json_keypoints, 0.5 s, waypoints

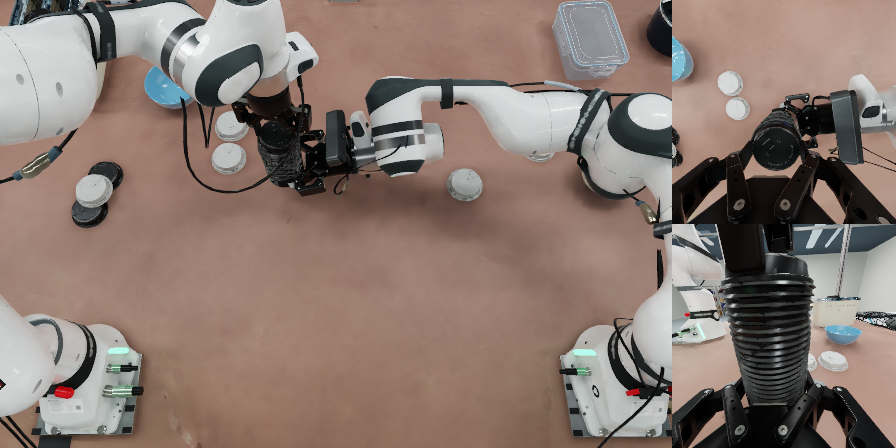R 409 151 80, -1 97 -26, 100 1 -1, 84. L 412 141 209, 0 0 -100, -20 -98 0, 74. Camera -97 15 1034, 36 1 -93, 0 -100 -1
{"right": {"points": [410.8, 35.5, 111.4, 357.0, 150.6, 80.5, 461.3, 151.9, 79.7]}, "left": {"points": [412.1, 140.9, 328.9, 402.6, 94.6, 209.0, 421.4, 186.9, 208.8]}}

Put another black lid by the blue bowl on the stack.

{"right": {"points": [410.8, 35.3, 110.7, 362.5, 150.5, 79.8, 455.6, 151.7, 79.0]}, "left": {"points": [409.4, 144.3, 339.7, 398.5, 90.7, 219.8, 420.4, 197.3, 219.6]}}
